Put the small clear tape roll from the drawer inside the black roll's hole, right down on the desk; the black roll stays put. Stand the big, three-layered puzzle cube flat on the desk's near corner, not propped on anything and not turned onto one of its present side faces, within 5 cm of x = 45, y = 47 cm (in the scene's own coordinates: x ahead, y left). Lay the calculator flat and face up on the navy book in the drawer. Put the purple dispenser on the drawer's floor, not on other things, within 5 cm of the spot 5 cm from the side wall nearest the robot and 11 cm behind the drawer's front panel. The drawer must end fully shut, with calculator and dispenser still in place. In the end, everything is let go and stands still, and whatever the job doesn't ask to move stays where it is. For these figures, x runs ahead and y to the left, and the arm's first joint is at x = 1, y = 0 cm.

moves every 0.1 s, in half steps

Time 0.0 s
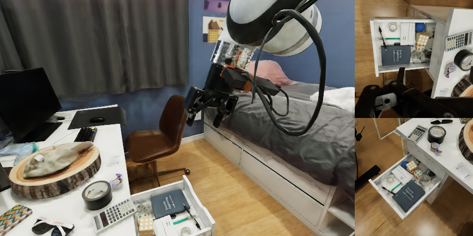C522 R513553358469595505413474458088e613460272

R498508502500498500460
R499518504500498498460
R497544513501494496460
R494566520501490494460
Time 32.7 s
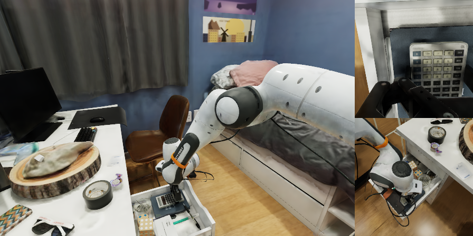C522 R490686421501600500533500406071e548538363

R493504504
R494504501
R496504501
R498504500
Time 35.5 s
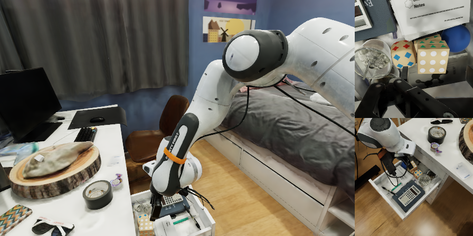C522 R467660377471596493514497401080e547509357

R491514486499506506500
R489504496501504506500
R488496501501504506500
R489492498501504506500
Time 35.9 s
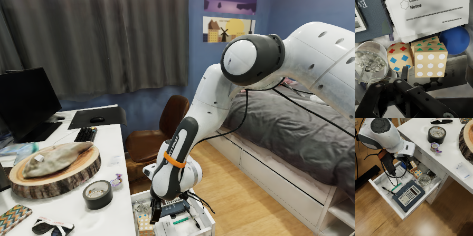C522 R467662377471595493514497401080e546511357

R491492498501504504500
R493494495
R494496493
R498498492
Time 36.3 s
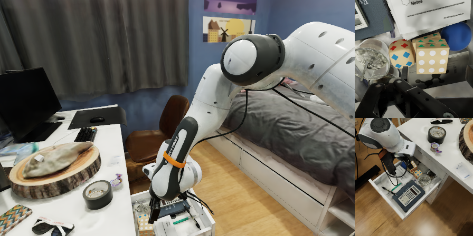C522 R465661377469595494512498401080e546511357

R501498494
R503500495
R505500497
R504498499
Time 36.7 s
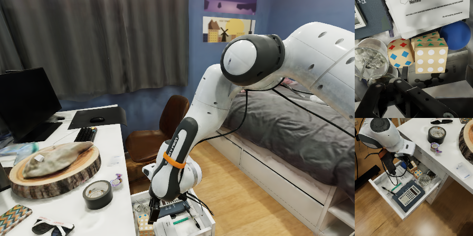C522 R465661376469595494512498401080e546511357

R504498499
hold
hold
hold
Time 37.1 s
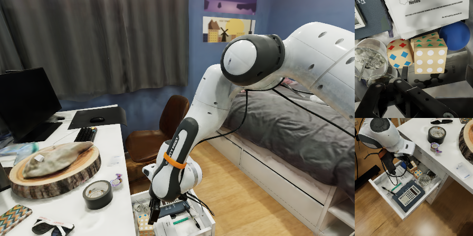C522 R466662376469595494512498401080e546511358

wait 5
R498502500
R496508499498498502500
R492524500496496503500
R485542499495494505500
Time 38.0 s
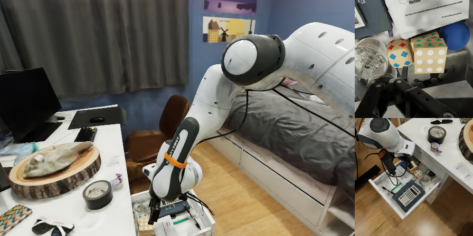C522 R466662376469595493513497401080e546512358

R482560500497494505500
R474576501498496502500
R468576503
R464572503
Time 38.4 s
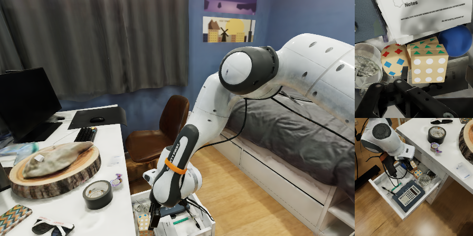C522 R465669374468594491513495401080e546518360

R464564505
R469558509
R476544511502496502500
R482534514504496501500
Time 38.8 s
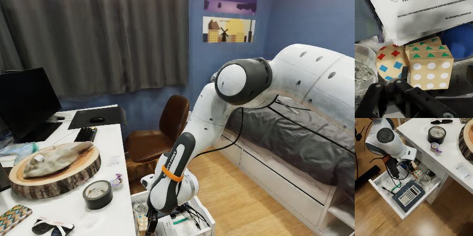C522 R462674374467594491513494401080e544524360

R486526513504494501500
R488520511504494501500
R490520510
R492518510
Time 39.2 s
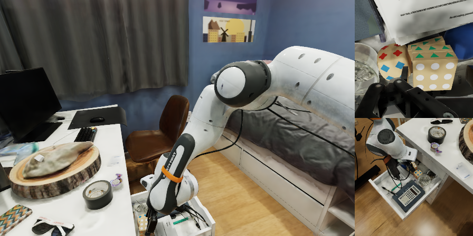C522 R461675374467594491514495401080e544525360

R493518508
R495514505
R496510503
hold
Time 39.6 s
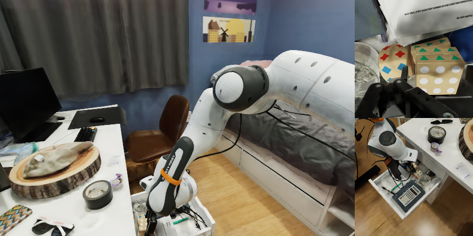C522 R460677375467594491515496401080e544528360

hold
R502496500
R504496499
R504496499
R504496499
R504496499
R504496499
R504496499
R504496499
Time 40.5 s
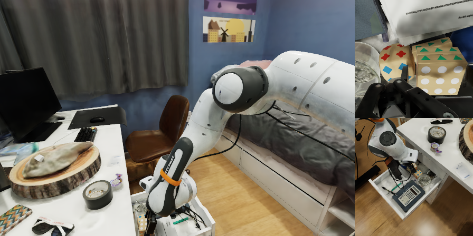C522 R460678375467594492515497401080e543528359

R504496497498502498460
R504496497498500498460
R504494497498500498460
R504494497500500498460
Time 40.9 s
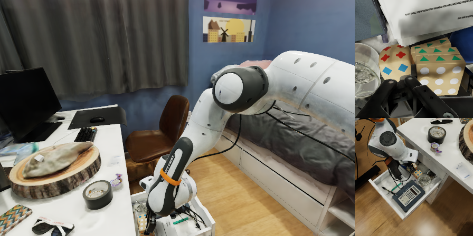C522 R460678375467594491515496401058e543528359

R502494498500500500460
R502496498500500500460
R502488498500500500460
R502480498500500500460
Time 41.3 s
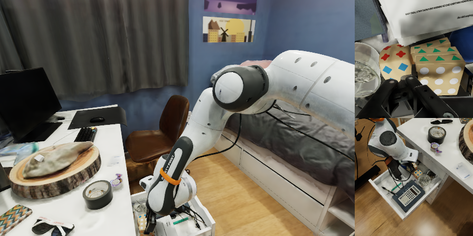C522 R460677375467594491515496401057e543527359

R502456498
R502434498
R505412497
R509396496
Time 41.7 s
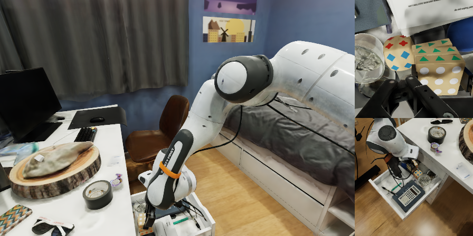C522 R459669376467594492516497401057e544520359

R528382496
R544374497497502496490
R560354494
R569336490501502494490
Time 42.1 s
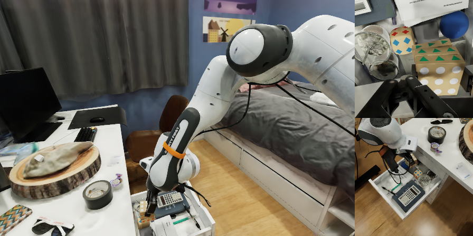C522 R464651377467594492516497401057e550504357

R560318475501502494490
R551308463503502493490
R529306443503502493490
R512308432503502493490
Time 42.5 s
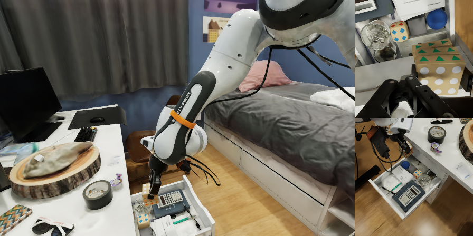C522 R468625373470595493516497401057e559483348

R469340412505502493490
R432370402505502493490
R397422397505502495490
R375462400505502497490
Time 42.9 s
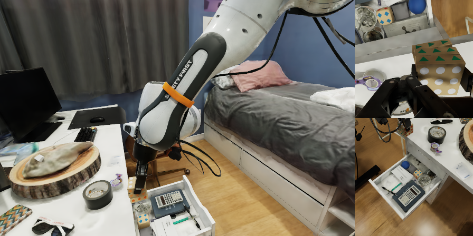C522 R460606357474596494516498401057e561471333

R380510425
R392546451504502497490
R419578484
R440598506
